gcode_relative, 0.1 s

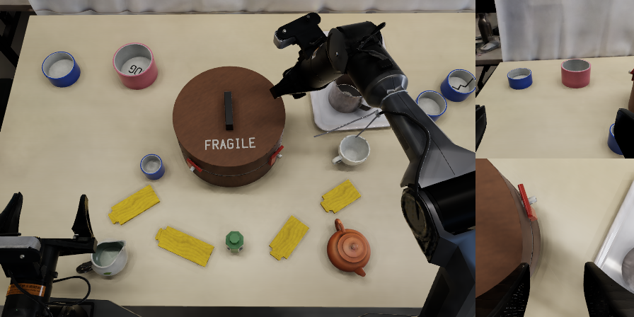R 449 -109 157, 30 22 -93, 53 -85 -3, 42. L 185 304 195, 98 6 -17, 4 -99 -10, 100. Camera 8 -16 849, 37 3 -93, 3 -100 -1

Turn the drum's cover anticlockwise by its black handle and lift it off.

T1 G91 G1 X-11.4 Y21.7 Z7.7 A0.0 B-1.1 C-3.8 S42.2
